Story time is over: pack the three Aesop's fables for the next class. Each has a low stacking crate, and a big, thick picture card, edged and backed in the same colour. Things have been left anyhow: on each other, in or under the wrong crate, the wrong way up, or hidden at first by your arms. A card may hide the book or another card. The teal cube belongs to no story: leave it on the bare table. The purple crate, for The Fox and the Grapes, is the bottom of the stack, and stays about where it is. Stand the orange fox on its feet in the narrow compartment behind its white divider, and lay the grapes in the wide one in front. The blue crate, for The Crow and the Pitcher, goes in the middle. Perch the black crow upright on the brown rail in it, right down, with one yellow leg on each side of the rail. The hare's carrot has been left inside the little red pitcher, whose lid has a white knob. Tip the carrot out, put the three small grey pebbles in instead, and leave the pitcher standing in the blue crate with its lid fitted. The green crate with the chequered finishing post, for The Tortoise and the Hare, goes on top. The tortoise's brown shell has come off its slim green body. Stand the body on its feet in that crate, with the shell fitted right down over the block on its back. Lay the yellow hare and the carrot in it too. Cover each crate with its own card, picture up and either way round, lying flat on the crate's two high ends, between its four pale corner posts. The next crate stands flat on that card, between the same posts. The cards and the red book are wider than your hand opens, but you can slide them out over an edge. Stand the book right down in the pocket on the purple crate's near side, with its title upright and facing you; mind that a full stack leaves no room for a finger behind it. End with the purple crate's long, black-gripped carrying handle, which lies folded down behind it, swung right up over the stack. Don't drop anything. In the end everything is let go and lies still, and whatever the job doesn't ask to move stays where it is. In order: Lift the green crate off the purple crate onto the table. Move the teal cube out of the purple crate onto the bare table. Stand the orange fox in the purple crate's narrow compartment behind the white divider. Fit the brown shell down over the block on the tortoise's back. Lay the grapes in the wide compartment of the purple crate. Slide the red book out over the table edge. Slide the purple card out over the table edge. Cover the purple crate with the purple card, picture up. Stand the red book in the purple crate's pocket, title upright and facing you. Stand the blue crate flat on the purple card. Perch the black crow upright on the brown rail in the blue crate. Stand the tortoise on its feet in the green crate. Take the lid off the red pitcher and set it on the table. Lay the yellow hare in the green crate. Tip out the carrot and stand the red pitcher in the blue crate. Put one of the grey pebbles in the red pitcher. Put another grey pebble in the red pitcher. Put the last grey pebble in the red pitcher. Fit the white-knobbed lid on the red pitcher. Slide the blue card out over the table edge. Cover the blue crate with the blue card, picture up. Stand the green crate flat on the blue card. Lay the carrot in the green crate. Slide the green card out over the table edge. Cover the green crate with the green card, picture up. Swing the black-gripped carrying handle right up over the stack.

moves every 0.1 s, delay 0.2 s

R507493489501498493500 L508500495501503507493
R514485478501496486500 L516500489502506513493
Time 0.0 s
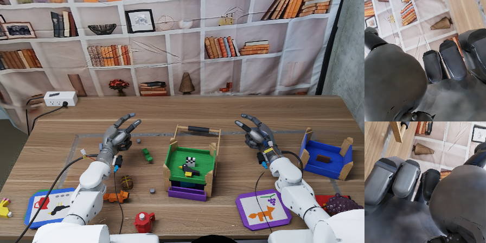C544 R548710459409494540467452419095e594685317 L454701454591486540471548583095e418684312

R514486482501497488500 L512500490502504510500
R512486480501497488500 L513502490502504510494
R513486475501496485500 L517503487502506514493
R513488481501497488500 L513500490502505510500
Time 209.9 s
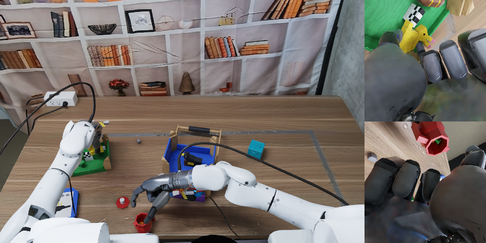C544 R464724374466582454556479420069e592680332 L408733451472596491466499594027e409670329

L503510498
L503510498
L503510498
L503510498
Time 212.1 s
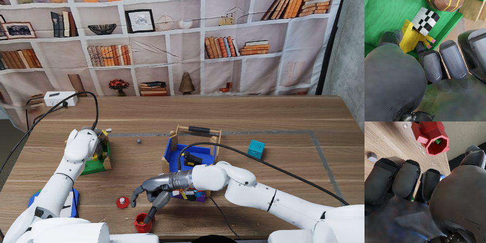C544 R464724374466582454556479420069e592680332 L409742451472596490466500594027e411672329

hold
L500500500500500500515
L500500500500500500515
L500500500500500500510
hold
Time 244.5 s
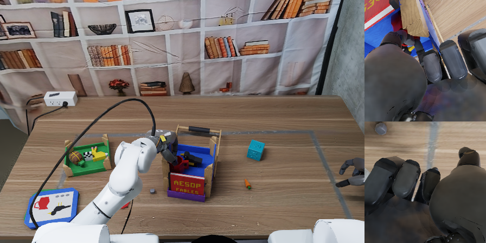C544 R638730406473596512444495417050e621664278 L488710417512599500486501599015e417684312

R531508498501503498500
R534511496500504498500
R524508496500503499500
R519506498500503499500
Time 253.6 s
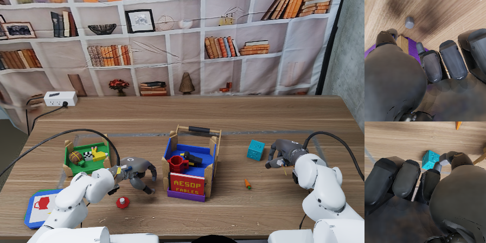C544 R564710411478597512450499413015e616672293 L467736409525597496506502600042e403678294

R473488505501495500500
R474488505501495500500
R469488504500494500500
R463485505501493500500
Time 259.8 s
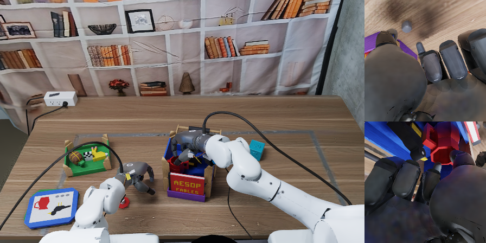C544 R489711417475597498507500400023e592679333 L466740410525597504476502597042e413684286

L502507498
L500509498
L500509498
L500509498
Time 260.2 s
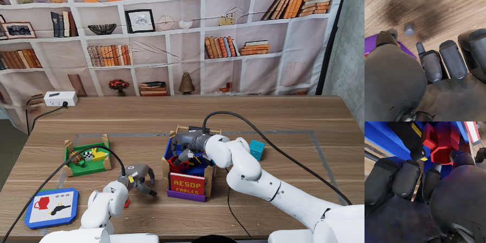C544 R489711417475597498507500400023e592679333 L467742410526597505474502596042e415685285

L500507499
L500504499500500500467
L500501499500500500467
L500501499500500500490
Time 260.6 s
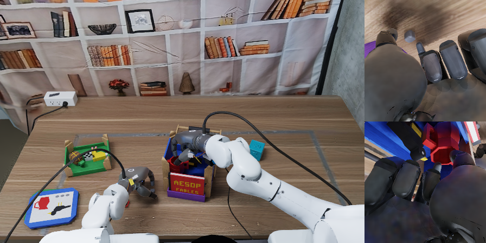C544 R489711417475597498507500400023e592679333 L467744409526597505474502596018e415686285

hold
hold
hold
hold
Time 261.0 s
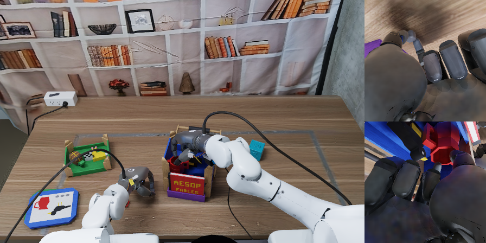C544 R489711417475597498507500400023e592678334 L467744409526597505474502596012e414685285

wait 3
R500488501501498500500 L500485500
R500476501502496499500 L500470500500502500500
R503461503505490497500 L499452503501504500500
R505452505507485496500 L497444504501505500500
R514462507507486496500 L497446505502505500500
R521474507506488497500 L496452506503505501500
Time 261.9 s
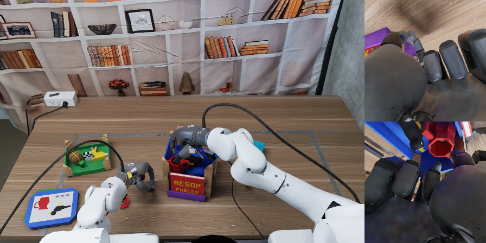C544 R491699415480598498524503403023e598673337 L468728408527596501479505598012e411683286

R523484504505489497500 L497458505502504501500
R527488505506490497500 L498458505502504500500
R531491504506489497500 L499456505502504500500
R533494504505490497500 L498457506502504501500
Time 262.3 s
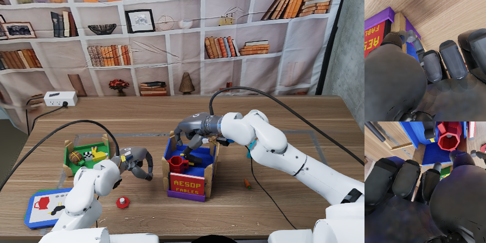C544 R498694415484599501539507408023e606665338 L468715408527596500485504599012e407680289

R534496504504490497506 L503457507502504501500
R535498503505489497506 L508458508502505500500
R535498504505490497500 L510459509503505500500
R536498503505490497500 L518468512503505501500
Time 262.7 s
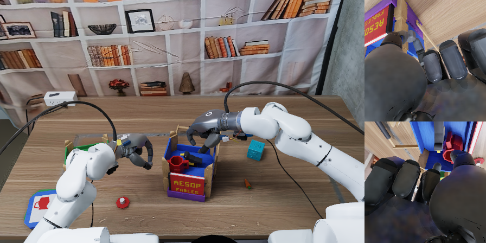C544 R511694415488599504555510417027e615657335 L470701408527596498492505600012e405678296

R536497503505489497500 L528475513502505500500
R535497503504490497500 L532481512501505500500e506497534
R534497503504490497505 L532492513501505500500e508498530
R535497503505489497505 L533503513501506500500
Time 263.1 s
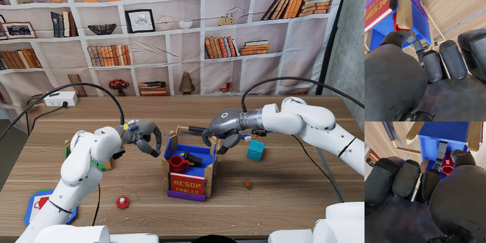C544 R524694414492599508568511427028e621650333 L479691412526596497498503600012e406678306

R533497504505490498500 L532508511501506500500
R532499503504490498500 L520518507501505500500
R532501501504489497500 L509529504500505500500
R530501502504489497500 L503535501499504500500
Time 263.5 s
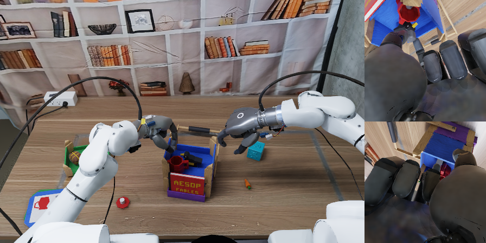C544 R537694414494599512579512441032e622645334 L489695417526597497506501600012e409678313

R529506503505487497500 L500535499
R529511502506484496500 L499533499
R524519502506484496500 L498521499
R516522504506484497500 L499509499
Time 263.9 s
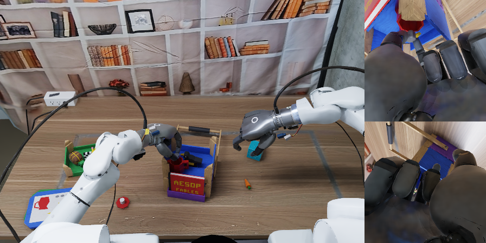C544 R551700413498598518591509459032e620644338 L490708417526596496510501600012e410679312

R507526502505485498500
R504530501505484497500
R499526499503487498500
R494525499503488498500e497492509
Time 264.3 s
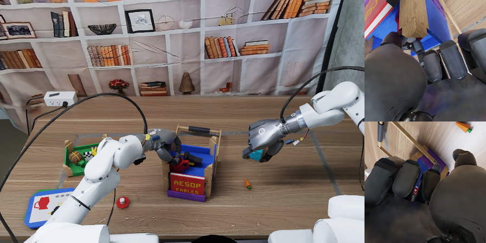C544 R557713414499597526598506482032e617644344 L490710417526596495510502600012e410680311

R496527501504488498500e498490509
R500529498503489497500
R499518498502493498500
R496513500502494499500
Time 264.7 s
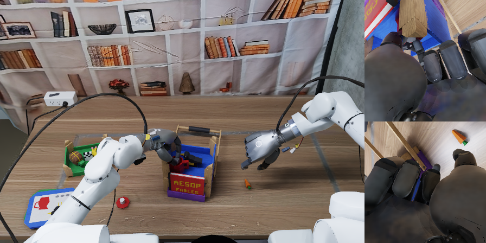C544 R556724414498595530600503497032e615643347 L490710417526596495510502600012e410680311

R497512501502494499500
R496513500501495499500e497494507
R497511500501496499500e498493507
R500508501501496499500
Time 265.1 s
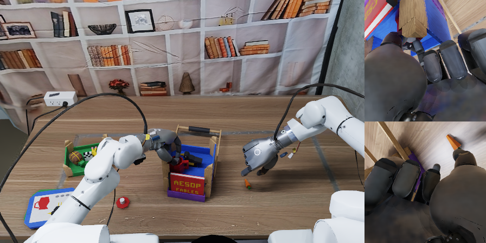C544 R555729414497595532600502504032e613643348 L490710417526596495510502600012e410680311

R500506501501497500500
R497505501501497500500
R497506501501497500500
R497506501501497500500
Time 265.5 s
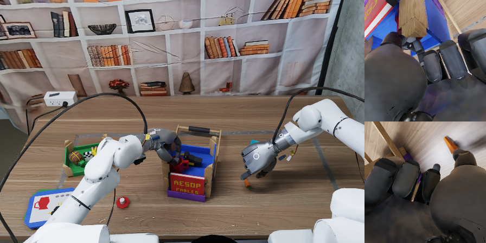C544 R556732414497594533600500508032e612642350 L490710417526596495510502600012e410680311

R498504501e499495504
R497500501e500494503
R500498501
R500498502
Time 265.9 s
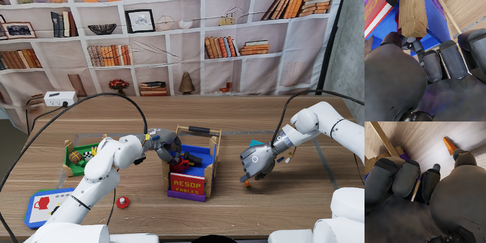C544 R555735414497594533599500510032e612642351 L490710417526596495510502600012e410680311

R499498501
R498498501
R498498501
R499499501
R499499501
hold
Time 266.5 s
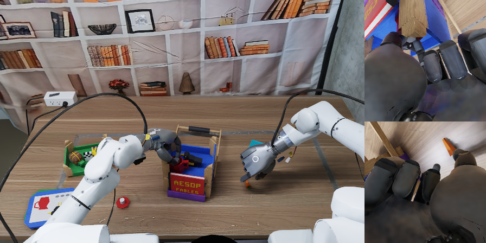C544 R555734414497594534599500510032e612641351 L490710417526596495510502600012e410680311

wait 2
L500500500500501500511
L500500500500501500511
L500500500500500500505
hold
